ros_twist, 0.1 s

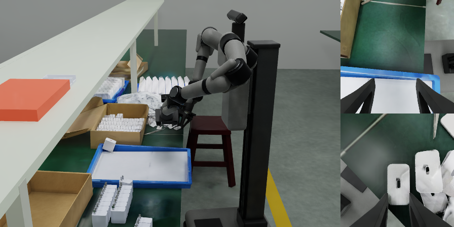R 218 -232 13, 39 31 -87, 61 -79 0, 25. L 328 94 154, -5 -62 -78, -100 5 2, 50. Camera 483 1800 835, -9 -93 -34, -99 10 0

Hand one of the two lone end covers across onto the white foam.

right_twist: {linear: {x: 0.026, y: 0.011, z: 0.132}, angular: {x: 0.02, y: -0.07, z: 0.02}}
right_gripper: {position: 0.000}
left_twist: {linear: {x: 0.017, y: -0.078, z: -0.022}, angular: {x: -0.56, y: 0.07, z: -0.03}}
left_gripper: {position: 0.050}
